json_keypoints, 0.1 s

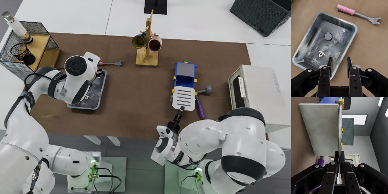R 334 -198 82, 91 -42 -5, 5 -1 100, 5. L 414 319 252, 40 18 -90, 43 -90 0, 30. Camera -40 12 1045, 41 1 -91, 6 -100 1
{"right": {"points": [225.4, -147.5, 88.1, 333.6, -197.7, 69.9, 334.8, -197.9, 94.9]}, "left": {"points": [366.3, 296.5, 359.6, 424.9, 296.1, 252.0, 403.6, 341.1, 251.7]}}

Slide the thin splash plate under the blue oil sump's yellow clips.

{"right": {"points": [246.8, -148.6, 83.0, 354.5, -200.4, 68.1, 355.1, -201.0, 88.4]}, "left": {"points": [366.6, 296.4, 359.7, 425.2, 295.9, 252.0, 403.7, 341.2, 251.8]}}
